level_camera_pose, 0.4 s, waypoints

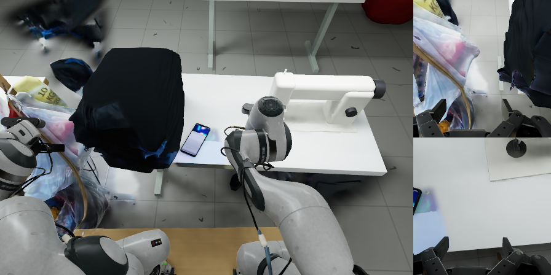R 179 848 524, 2 96 26, 99 3 -16, 89. L -573 806 474, 2 87 49, 100 -1 -2, 89. Camera 1707, 1 84 55, 100 -1 0
R545712381502596526599503484089 L357701369502587549600499498089

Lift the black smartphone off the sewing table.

R514720402497600501594503466089
